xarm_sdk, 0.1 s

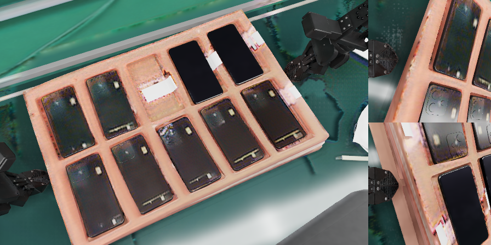R 439 -377 50, 18 46 -87, 93 -36 0, 0. L 460 248 42, 18 -54 -82, -95 -31 0, 0. Camera 152 56 839, 34 -17 -93, -45 -89 0
right.set_servo_cartesian([438.7, -377.1, 49.8, -179.8, -29.7, 68.7])
right.set_gripper_position(0)
left.set_servo_cartesian([459.7, 248.3, 42.3, -179.9, -34.9, -72.0])
left.set_gripper_position(0)

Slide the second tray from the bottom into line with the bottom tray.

right.set_servo_cartesian([439.7, -377.1, 43.7, -180.1, -29.7, 68.8])
left.set_servo_cartesian([457.8, 246.4, 33.5, -180.2, -34.8, -71.9])
